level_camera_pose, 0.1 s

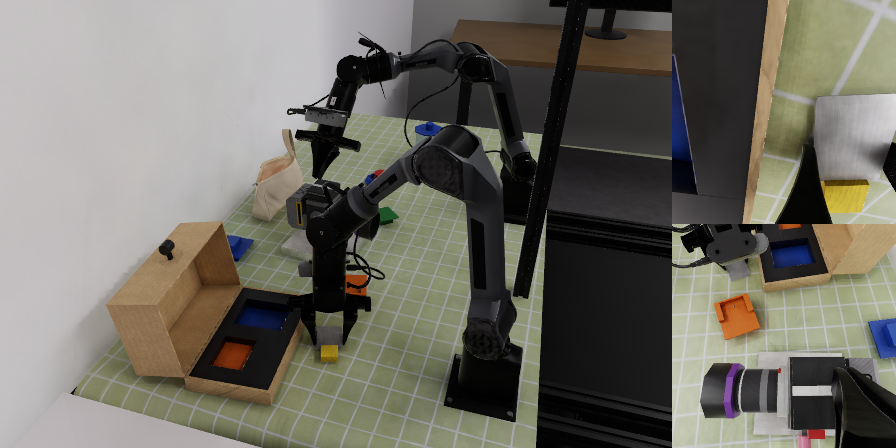R -39 559 1135, -28 76 -58, -90 -1 43, 0. L -13 731 819, 0 100 -8, 100 0 0, 46. Camera 745, 0 52 86, 100 0 0
R490640534472576442410499543000 L497683455500600492600500500046

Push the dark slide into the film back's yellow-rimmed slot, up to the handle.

R490639534471574439411502545013 L497680455501600492600499500000
